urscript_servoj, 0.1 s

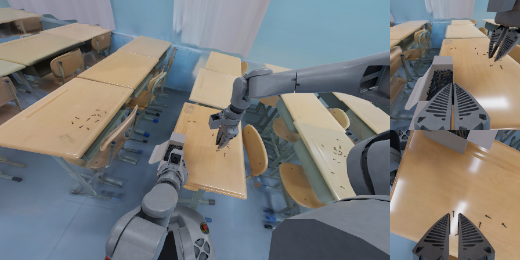R joints 64 -67 -139 -118 25 -43 50, 431 -320 51, 1 0 -100, 100 -4 1, 21. L joints 82 1 44 -138 16 58 10, 380 -103 55, 73 -34 -60, -43 -90 0, 2. Base. Head -18 48. Camera 54 8 613, 63 -29 -72, -26 -95 17
servoj([1.1223, -1.1675, -2.4299, -2.0633, 0.4333, -0.7514, 0.8747]) # right
rq_move(211) # right
servoj([1.4275, 0.0177, 0.7704, -2.4149, 0.2842, 1.0199, 0.1742]) # left
rq_move(250) # left
set_base([0.000, 0.000, 0.0000])
set_head([-0.3105, 0.8323])

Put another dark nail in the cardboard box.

servoj([1.1019, -1.1661, -2.4296, -2.0546, 0.4352, -0.7513, 0.8585]) # right
rq_move(207) # right
rq_move(255) # left
set_base([0.000, 0.000, 0.0001])
set_head([-0.3101, 0.8307])
